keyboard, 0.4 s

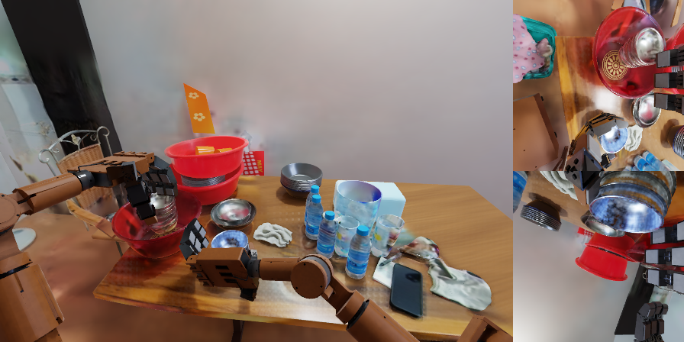R -74 536 575, 38 -2 92, 77 57 -31, 100, tips -130 -37 143, -213 -153 116, -184 -181 119, -158 -207 106. L -294 382 533, 12 95 -29, -48 31 82, 115, tips -131 40 142, -207 171 112, -182 200 109, -154 226 98. Base. Camera 657, -1 45 89, 100 2 0

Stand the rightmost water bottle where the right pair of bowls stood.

R> d14 r13 s7 z8 thumb 1 3 2 index -7 -5 -2 middle -11 -7 -7 ring -11 -8 -7 L> x1
